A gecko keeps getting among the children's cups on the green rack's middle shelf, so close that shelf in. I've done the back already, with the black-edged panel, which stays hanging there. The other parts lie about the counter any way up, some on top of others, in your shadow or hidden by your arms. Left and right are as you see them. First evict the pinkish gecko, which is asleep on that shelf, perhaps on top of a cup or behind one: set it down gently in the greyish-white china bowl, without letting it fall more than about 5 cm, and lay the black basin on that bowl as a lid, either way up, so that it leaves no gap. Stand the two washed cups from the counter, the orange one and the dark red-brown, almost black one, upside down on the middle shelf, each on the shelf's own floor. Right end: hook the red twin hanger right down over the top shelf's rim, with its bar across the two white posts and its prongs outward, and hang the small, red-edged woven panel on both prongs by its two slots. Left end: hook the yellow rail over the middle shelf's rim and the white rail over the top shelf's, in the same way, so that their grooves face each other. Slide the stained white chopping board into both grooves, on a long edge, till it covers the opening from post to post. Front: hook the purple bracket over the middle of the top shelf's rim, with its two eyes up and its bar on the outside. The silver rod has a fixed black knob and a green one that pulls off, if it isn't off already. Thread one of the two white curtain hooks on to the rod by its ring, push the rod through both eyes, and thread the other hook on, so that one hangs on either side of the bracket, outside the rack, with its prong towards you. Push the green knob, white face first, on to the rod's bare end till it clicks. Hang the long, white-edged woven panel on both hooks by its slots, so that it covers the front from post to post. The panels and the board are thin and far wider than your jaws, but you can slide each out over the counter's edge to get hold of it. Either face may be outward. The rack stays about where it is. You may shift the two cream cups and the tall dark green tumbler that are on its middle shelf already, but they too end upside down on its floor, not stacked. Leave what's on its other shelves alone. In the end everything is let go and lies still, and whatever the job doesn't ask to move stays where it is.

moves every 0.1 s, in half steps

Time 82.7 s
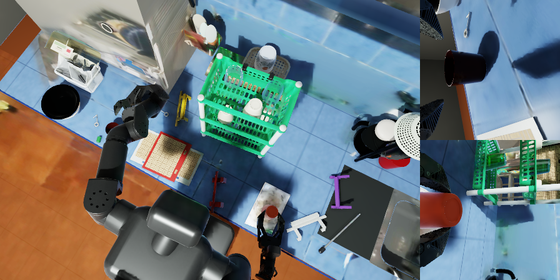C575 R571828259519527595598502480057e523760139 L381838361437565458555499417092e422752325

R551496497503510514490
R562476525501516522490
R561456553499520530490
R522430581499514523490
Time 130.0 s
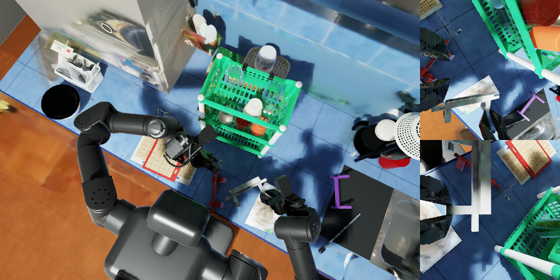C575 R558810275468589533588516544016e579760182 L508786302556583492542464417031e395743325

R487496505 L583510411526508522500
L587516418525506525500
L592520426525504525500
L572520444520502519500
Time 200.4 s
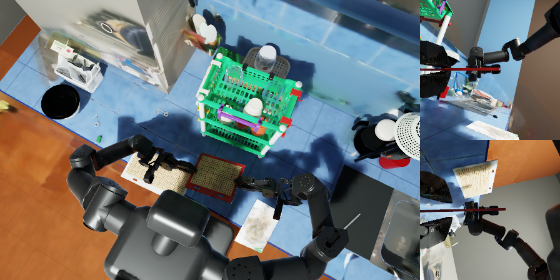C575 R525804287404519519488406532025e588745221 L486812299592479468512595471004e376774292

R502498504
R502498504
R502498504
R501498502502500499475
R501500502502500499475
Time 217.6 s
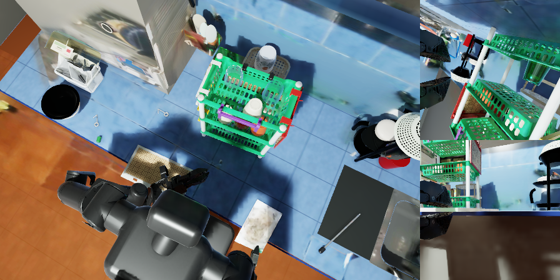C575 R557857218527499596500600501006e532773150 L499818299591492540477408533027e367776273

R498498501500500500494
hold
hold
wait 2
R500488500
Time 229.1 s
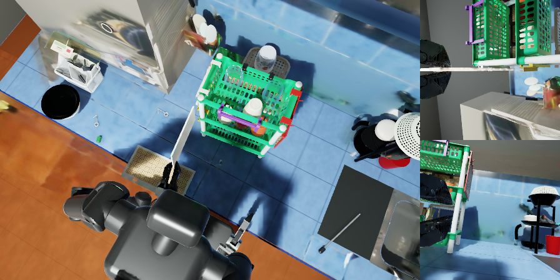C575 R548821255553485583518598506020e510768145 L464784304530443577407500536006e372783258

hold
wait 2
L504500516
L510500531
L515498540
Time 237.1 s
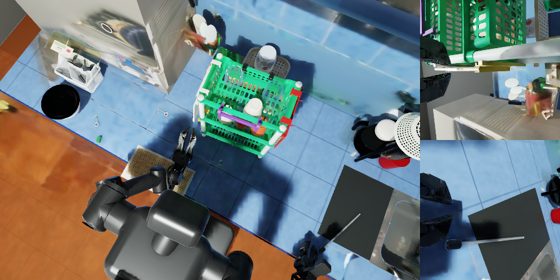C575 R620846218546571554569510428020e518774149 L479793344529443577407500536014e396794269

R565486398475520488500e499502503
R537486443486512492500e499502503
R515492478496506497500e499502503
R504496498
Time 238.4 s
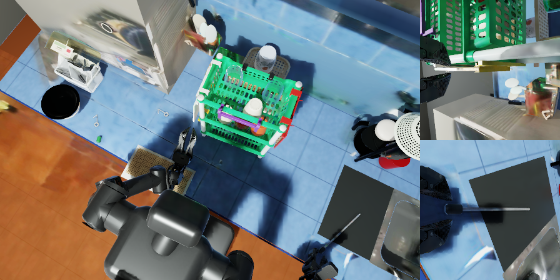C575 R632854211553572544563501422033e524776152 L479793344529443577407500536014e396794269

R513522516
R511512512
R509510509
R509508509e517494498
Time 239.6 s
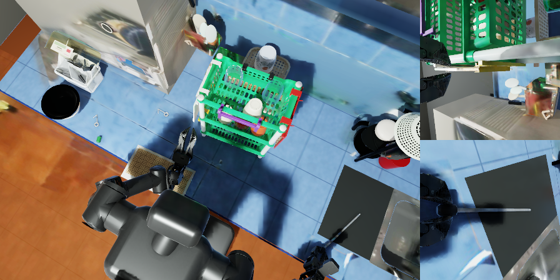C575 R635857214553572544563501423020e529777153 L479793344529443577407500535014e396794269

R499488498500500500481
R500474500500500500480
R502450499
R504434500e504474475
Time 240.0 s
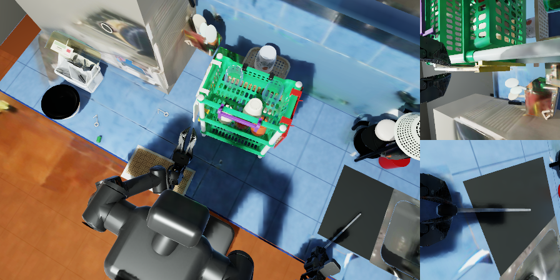C575 R634852214553573544563502423020e528775152 L479793344529443577407500535014e396794269

R506434499e507474476
R507442496
R506464499
R507484501
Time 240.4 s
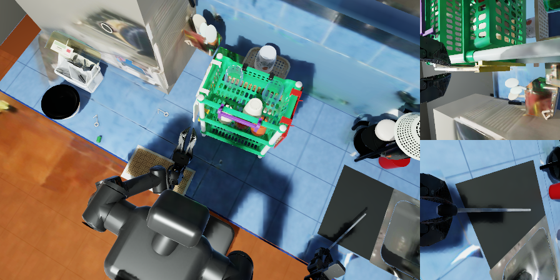C575 R634843214553572544563501423020e529772148 L479793344529443577407500535014e396794269

R504496500
R504496500
R503496501
R503494501
R503496501
R503496501
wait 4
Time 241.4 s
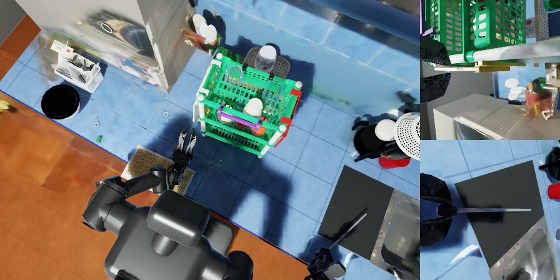C575 R635843214553572544564501423020e528771148 L479793344529443577407500535014e396794269

R492484514499492489490 L498494501511502508527
R482468526499484478490 L498490501524504514527
R461456542500474468490 L492486507538506523520
R452446549501468461490 L492482507546508529508
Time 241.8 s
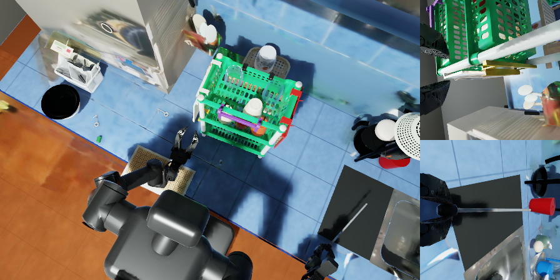C575 R632833221561560553572486432020e523768145 L480791343541433562410481538039e395792275

R448442554505466459490 L489482509550508532500
R449444553506466460490e476462472 L489484506550508529500
R451446552508466461490e494464476 L491488505550508529500
R454446553507466459490 L491488505549508530500
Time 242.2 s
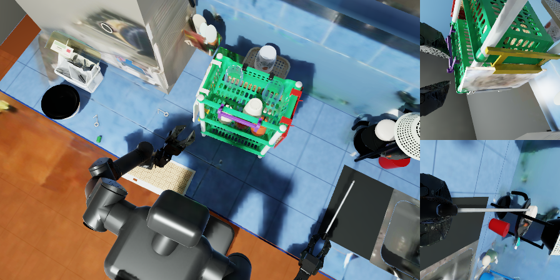C575 R624818234561536571579464451020e518763141 L478789342560427533420448531040e391787286

R457446554507468459490 L490490503550508532500
R459438557512468459490e522500499 L491494500551508531500
R462434560513468458490e535506506 L489498501550508529500e481466536
R461436562513466457490 L489504501549508530500e480466534
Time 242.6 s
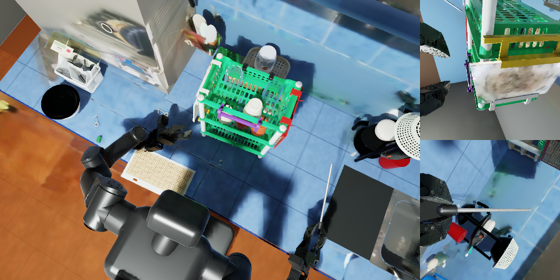C575 R615803245549511587574442466020e522764142 L477789341578437502437423513040e387779295

R464432563514468456490 L486506503548508528500
R469428563515470457490 L487508501550512529500
R468426566517470456490 L488514500549514530500
R468424566516472455490 L486516503549514530500
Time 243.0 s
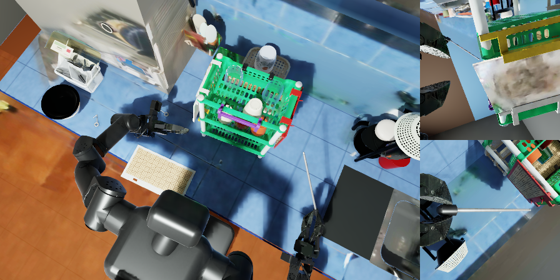C575 R606789258527489596559424474020e531770148 L474793341588460476456411487040e382771302

R470420565515472453490 L486520503550514529500
R469414563514472451490 L485522506549514527500
R470412565514472451490 L484528509548516528500
R467412564514472451490 L482532510549518530500
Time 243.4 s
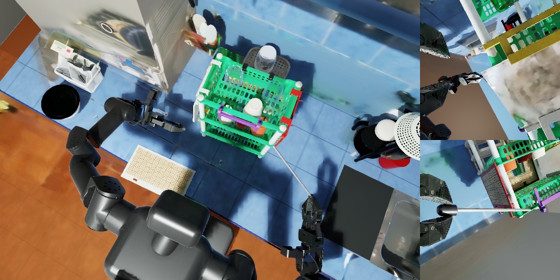C575 R598773271500476597535409477020e544774157 L470800342590492457473413459040e380763307

R466410562511472450490 L481534515548520528500
R463408562509474450490 L479538521546520529500e506476519
R462406560503472448490 L479542523546522529500
R457404558501470449490 L479540528545522528500
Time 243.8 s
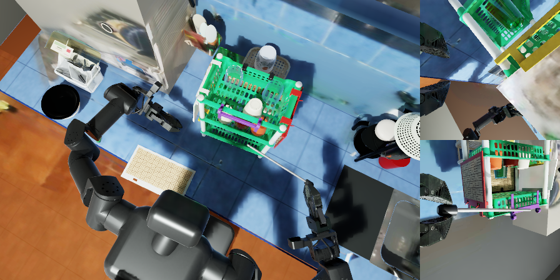C575 R590756283472477593506403478020e559772166 L465809347580529448484426435040e381758312

R465424544498476460490 L476544531545524528500
R472448532498484471490 L474548535543526529500
R486478517498492485490 L472550541543528529500
R494492506e513484499 L474552544543528529500
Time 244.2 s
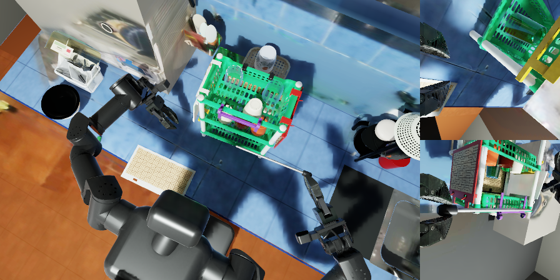C575 R585747288460484590491403478020e569765170 L459820355560562449484447417040e385754316

Re505490493 L470552549541528528500
R498506501 L468554554541530528500
R498506501 L465554561539530529500
L464554563539530529500
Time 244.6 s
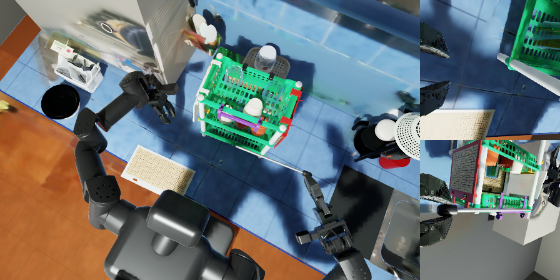C575 R585747288460484590491403479020e570764169 L452832367534586462474470408040e390753319

L463552566541530528500
L461550565541532528500
L459542562541532528500
L459536557541530528500
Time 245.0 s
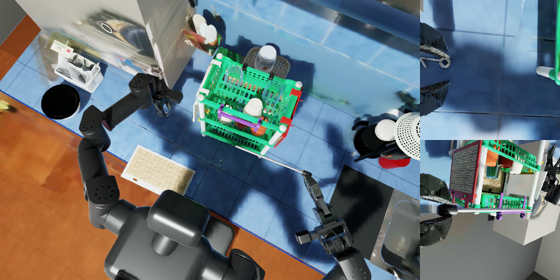C575 R585748288460484590491403479020e570764169 L444841380512598483459489409040e393752321

L471522534530524522500
L482514512521516513500
L490506503510508506500
L493506495
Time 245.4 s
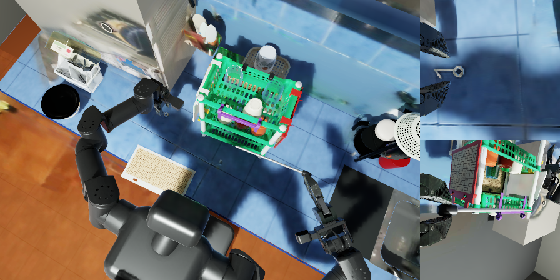C575 R585748288460484590491403479020e570764169 L440843385500600499449499414040e391752320

L497504495
L497504495
L498502496
L496504497
L496502497
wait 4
L499524498500502500500
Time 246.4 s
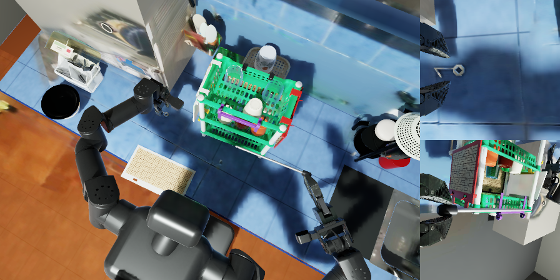C575 R585748288460484590491403479020e570764169 L440844385500600499449499414040e391752320

L501548497
L499558494498502501500
L500552496
L499538498
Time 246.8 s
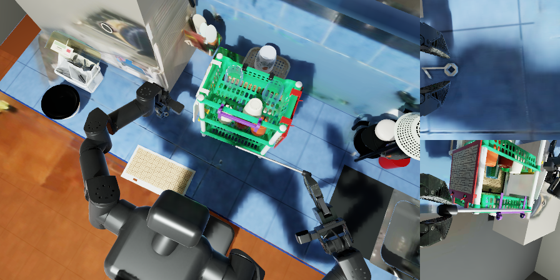C575 R585748288460484590491403479020e570764169 L440854384499600499448499415040e395756320

L499526498
L500518500
L501516502
L503510501
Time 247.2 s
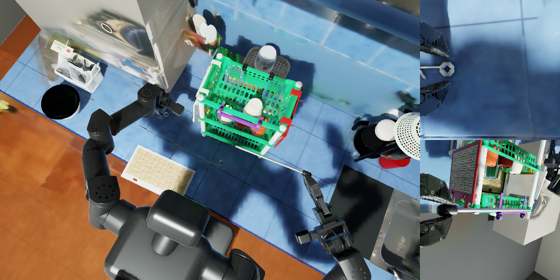C575 R585748288460484590491403479020e570764169 L440858384499600498448498415040e397757319

hold
hold
hold
L501500502502500499460
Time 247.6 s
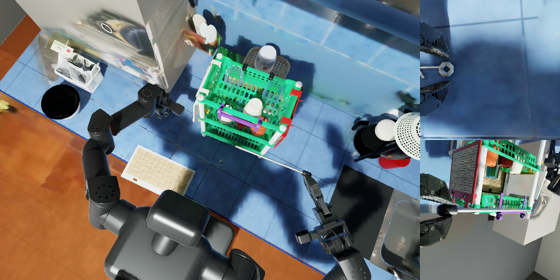C575 R585748288460484590491403479020e570764169 L440858384499600499448499415036e397757319

L501500502502500499460
L499500498500500500470
L496502497499500503477
L496502497499500503477
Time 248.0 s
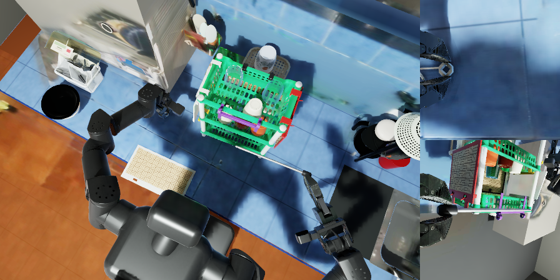C575 R585748288460484590491403479020e570764169 L440858385499600499448499415023e397757319

L499502498500500500477
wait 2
L499490498
L499478498
L502454504
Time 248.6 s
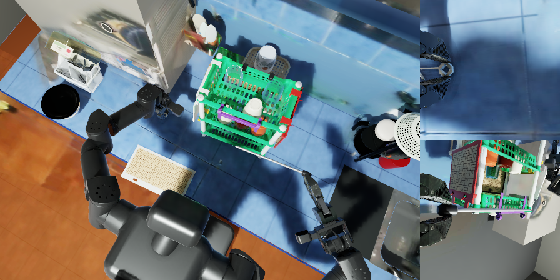C575 R585748288460484590491403479020e570764169 L439856383498600498448497415023e395756319

L507436508
L509432513
L511440512
L510462510
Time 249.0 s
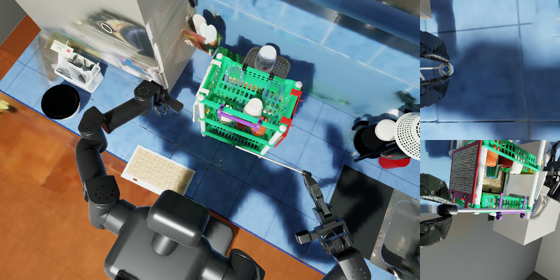C575 R585748288460484590491403479020e570764169 L439846383498600498447497415023e391753320

L509480509
L506490506
L506490506
L507492508
L507492508
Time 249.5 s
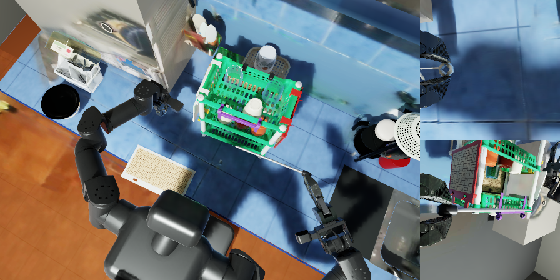C575 R585748288460484590491403479020e570764169 L439845384499600499448498415023e391752320

L506492506
L504494503
hold
hold
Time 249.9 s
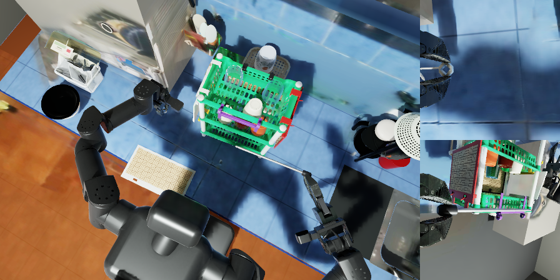C575 R585748288460484590491403479020e570764169 L440844384499600499447499415023e390752320

hold
L513490479499502494490
L529482457496504489490
L544472427493508483490
L555466410492510477490
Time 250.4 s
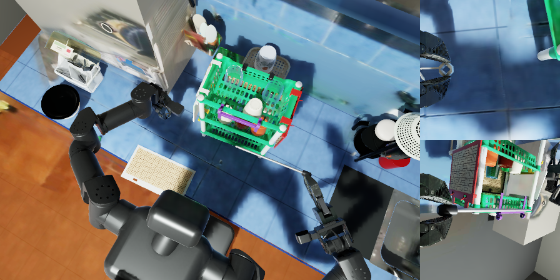C575 R585748288460484590491403479020e570764169 L445840376507600496445501416023e385751318

L561458407493510474490
L559454408490508474490
L562450409489508472490
L558446415489508472490
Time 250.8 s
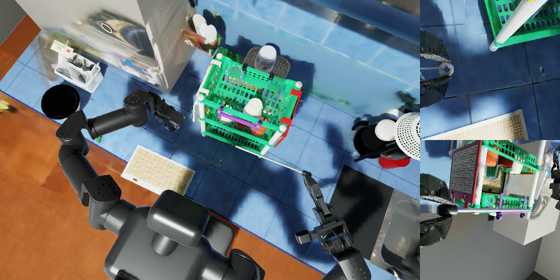C575 R585748288460484590491403479020e570764169 L459830358527596489441507419023e376747313

L560442419487508473490
L560438423486508471490e476498481
L562430427485506469490e479500482
L560428430484504468490
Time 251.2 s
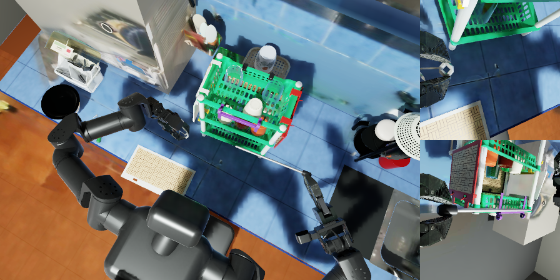C575 R585748288460484590491403479020e570764169 L474815340549584476440512421023e371746310

L562422438483504466490
L559420445482502467490
L559416454482500467490
L559412458479500466490
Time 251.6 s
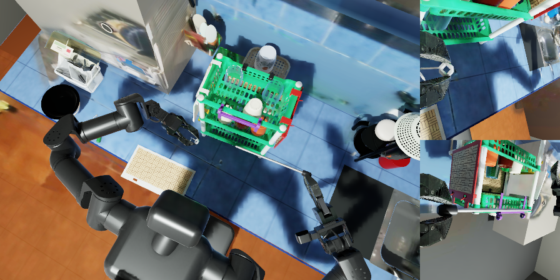C575 R585748288460484590491403479020e570764169 L487797329567565465442516420024e369745309

L559408463477498467490
L560408469477496467490
L560404472477496467490e512530498
L559404474474494466490e517536498
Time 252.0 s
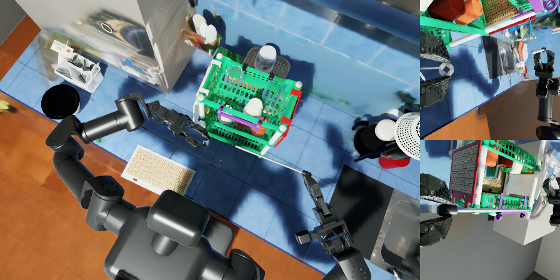C575 R585748288460484590491403479020e570764169 L497779324580543458448516416024e370748309

L562404475473492467490
L560406476474492469490
L561404471474492469490
L564408467472490470490
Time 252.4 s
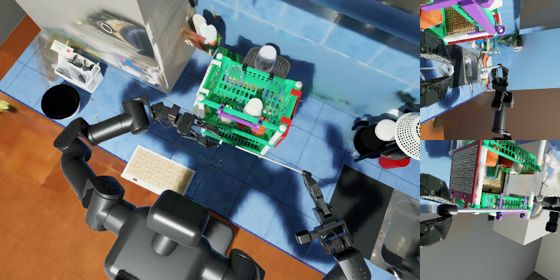C575 R585748288460484590491403479020e570764169 L512756318591511459458509409024e375755309

L550430470478492478490
L536454473484496484490e524538494
L517480486492498493490e514526492
L505498493
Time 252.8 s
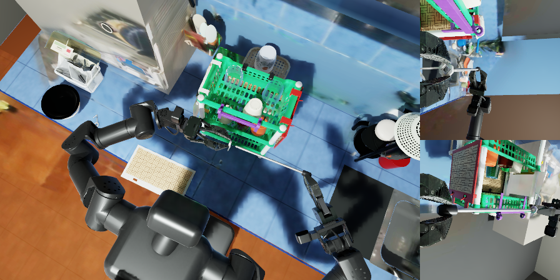C575 R585748288460484590491403479020e570764169 L518747314592498462462504408024e379761308

hold
hold
hold
L509502495
L516498491501500502490
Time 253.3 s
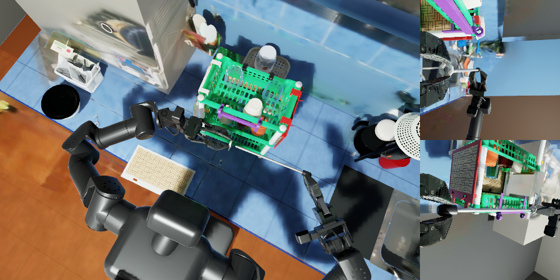C575 R585748288460484590491403479020e570764169 L519748315592498462462503408024e379761308

L517496489
L515496490503500501490
L513500491
L513500491
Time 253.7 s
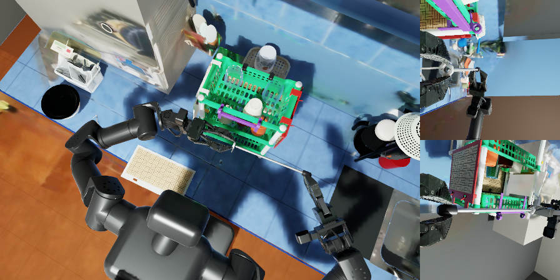C575 R585748288460484590491403479020e570764169 L522747313593499462462504407024e382762309

L512500493
L513500495
L513500495
L515500494
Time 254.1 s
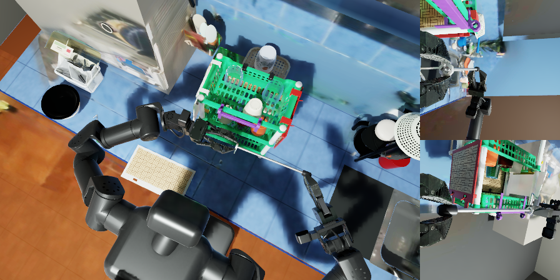C575 R585748288460484590491403479020e570764169 L524747311592499462462504408024e384763310

L521502493
L528502489
L530502488
L530500488
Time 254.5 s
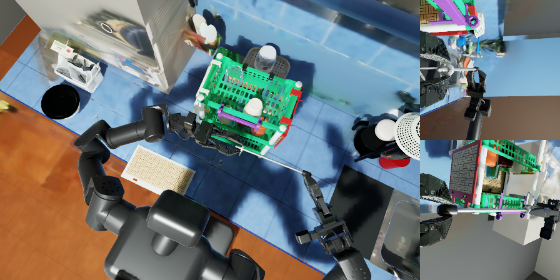C575 R585748288460484590491403479020e570764169 L530747309593499462462504408024e389765311

L530502488
L530502488
L518502492
L506500499
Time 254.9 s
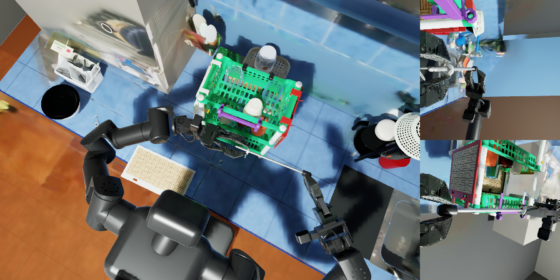C575 R585748288460484590491403479020e570764169 L534747307592499462462504408024e393767312

hold
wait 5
L500500500501500502516
L500500500500500500516
L499498498502500499514
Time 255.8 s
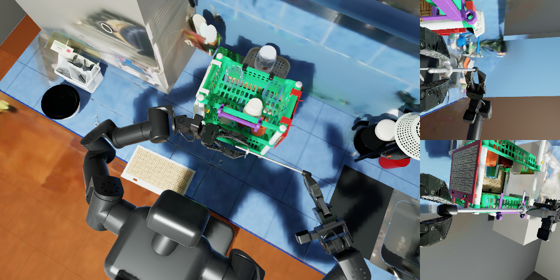C575 R585748288460484590491403479020e570764169 L534747308593500462462505408034e393766312

L499500498500500500507
hold
hold
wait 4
L485500506
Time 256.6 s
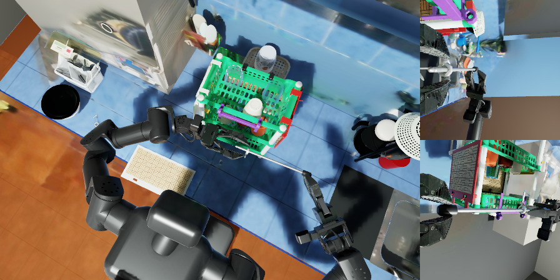C575 R585748288460484590491403479020e570764169 L534747308592500462462504408038e392766312

L470500512
L456498520
L448498522
L449500524
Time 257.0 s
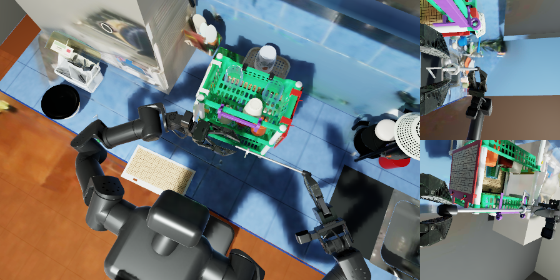C575 R585748288460484590491403479020e570764169 L525747311592500462462504408038e385763310

L454500521
L475500512
L491498505
L499496498
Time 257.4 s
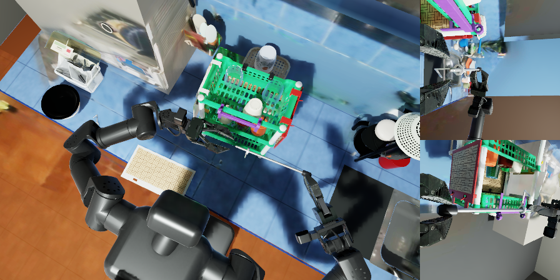C575 R585748288460484590491403479020e570764169 L520748313593500462462504408038e380761309

Le504508498
hold
hold
hold
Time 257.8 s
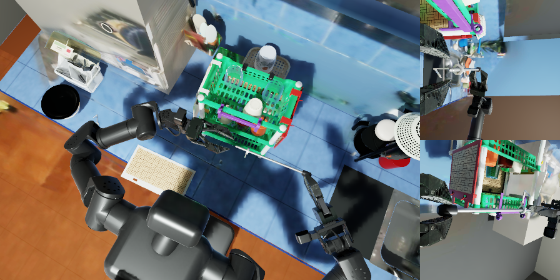C575 R585748288460484590491403479020e570764169 L520747313593500462462504408038e380762308

hold
L479514507513506495500
L458528514526510493500
L432554531536510491500
L416564535545514491500
